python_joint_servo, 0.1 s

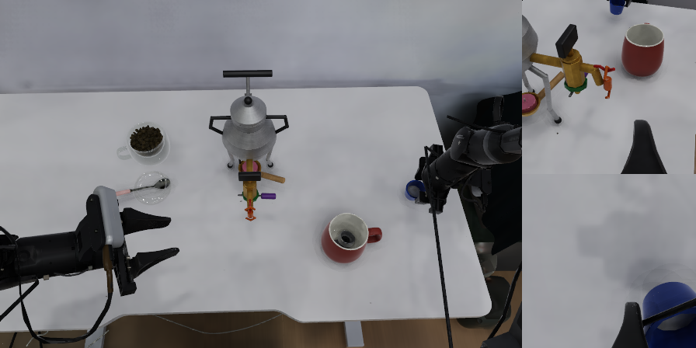R joints -13 132 -66 7 20 83, 388 -375 68, 16 2 -99, -97 19 -16, 51. L joints 7 96 -17 84 -62 -15, 222 133 260, 28 -86 -42, -95 -31 0, 43. Camera -1 0 850, 49 -2 -87, -4 -100 1
right.servo_j([-0.223, 2.298, -1.158, 0.124, 0.355, 1.455])
right.gripper.move(0.051)
left.servo_j([0.122, 1.678, -0.298, 1.468, -1.086, -0.255])
left.gripper.move(0.043)

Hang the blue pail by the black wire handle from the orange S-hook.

right.servo_j([-0.141, 2.237, -1.045, 0.033, 0.198, 1.404])
right.gripper.move(0.011)
